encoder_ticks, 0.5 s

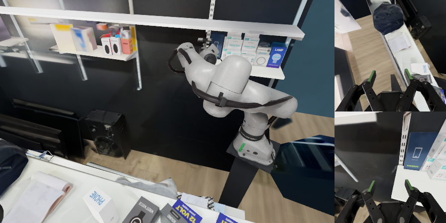R joints 84 62 -93 -140 133 180 -62, 485 -728 332, 55 -77 -32, -81 -58 0, 91. L joints 5 -63 7 -159 0 127 11, 354 533 394, 51 -2 -86, 1 -100 2, 91. Camera -55 363 814, 47 -62 -63, -80 -60 0
2998,2758,985,456,3563,4101,1344,91,2106,1330,2124,235,2052,3492,2170,91

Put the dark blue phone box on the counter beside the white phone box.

2896,2975,960,400,3700,3906,1309,91,2106,1330,2124,235,2052,3492,2170,91
